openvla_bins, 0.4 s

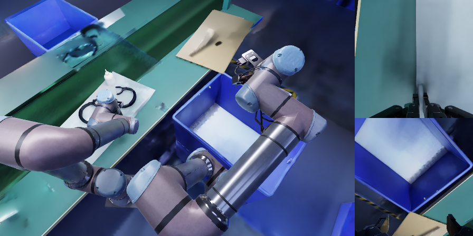R 292 -145 805, 0 2 100, -100 -2 0, 88. L -335 54 1152, 1 50 87, -82 -49 29, 9. Camera 1056, -1 -49 -87

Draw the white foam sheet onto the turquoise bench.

128 128 128 128 128 128 255 152 155 112 129 135 142 0
